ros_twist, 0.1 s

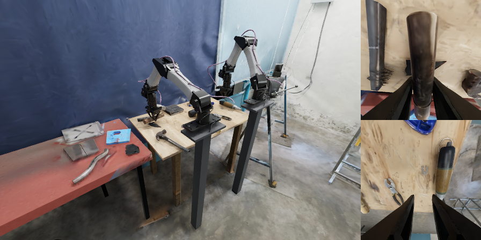R 329 -347 120, -1 0 -100, 5 -100 0, 33. L 467 266 56, -2 0 -100, -99 -14 1, 34. Camera -487 746 646, 69 -52 -50, -60 -80 0

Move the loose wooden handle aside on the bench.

right_twist: {linear: {x: 0.000, y: 0.000, z: 0.000}, angular: {x: 0.00, y: 0.00, z: 0.00}}
right_gripper: {position: 0.034}
left_twist: {linear: {x: -0.066, y: -0.133, z: -0.014}, angular: {x: 0.00, y: 0.03, z: 0.01}}
left_gripper: {position: 0.000}
